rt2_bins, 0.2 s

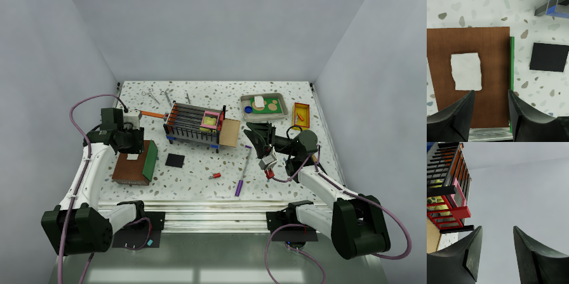R 277 -113 262, 23 97 6, 7 -8 99, 39. L 257 318 143, 50 -4 -87, -8 -100 0, 41. Camera -113 11 860, 49 0 -87, 0 -100 0

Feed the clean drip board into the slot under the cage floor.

0 128 128 128 128 128 128 138 129 124 128 127 121 128 137
